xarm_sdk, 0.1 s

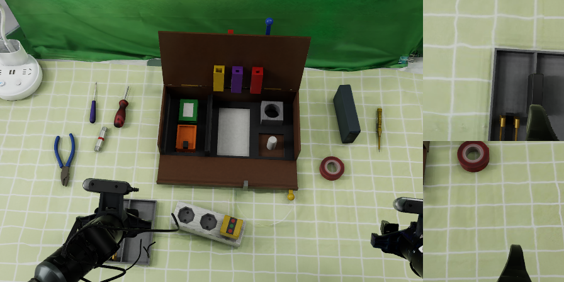R 249 -328 176, 57 1 -82, 1 -100 -1, 47. L 253 212 100, 44 2 -90, 2 -100 -1, 33. Camera 11 9 1027, 42 3 -91, 7 -100 0
right.set_servo_cartesian([248.5, -328.4, 175.7, -179.6, -34.7, 0.3])
right.set_gripper_position(403)
left.set_servo_cartesian([253.1, 212.4, 100.4, -179.1, -26.4, 0.6])
left.set_gripper_position(284)

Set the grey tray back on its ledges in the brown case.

right.set_servo_cartesian([249.1, -328.8, 173.6, -179.4, -34.2, 0.2])
right.set_gripper_position(413)
left.set_servo_cartesian([247.9, 216.6, 89.2, -179.1, -26.7, 0.5])
left.set_gripper_position(273)
